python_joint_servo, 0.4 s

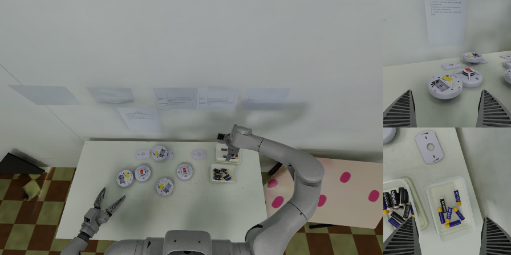R joints 51 -51 -110 -111 49 -70 32, 526 -221 139, 17 -2 -99, 94 -30 17, 119. L joints 109 12 -43 -104 -29 -14 -53, 270 443 85, 89 -29 -35, -31 -95 0, 119. Camera 38 -21 1296, 48 3 -87, 3 -100 -1
right.servo_j([0.892, -0.892, -1.917, -1.945, 0.860, -1.223, 0.559])
right.gripper.move(0.119)
left.servo_j([1.907, 0.209, -0.744, -1.813, -0.512, -0.240, -0.924])
left.gripper.move(0.119)

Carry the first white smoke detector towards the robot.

right.servo_j([0.929, -0.926, -2.004, -1.971, 0.746, -1.106, 0.625])
right.gripper.move(0.058)
left.servo_j([1.885, 0.212, -0.722, -1.810, -0.488, -0.235, -0.895])
